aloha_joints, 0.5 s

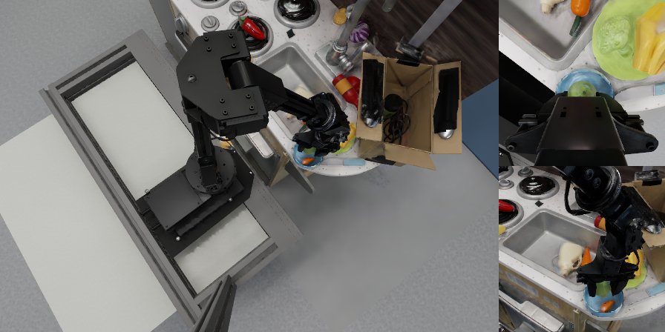R joints -22 7 42 7 44 -65, 219 -83 113, -3 7 -100, 61 -79 -7, 32. Camera -6 -141 691, 14 19 -97, 80 -60 0
[-0.393, 0.120, 0.735, 0.115, 0.774, -1.127, 0.63]

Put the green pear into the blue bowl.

[-0.413, 0.177, 0.743, 0.164, 0.704, -1.183, 0.55]
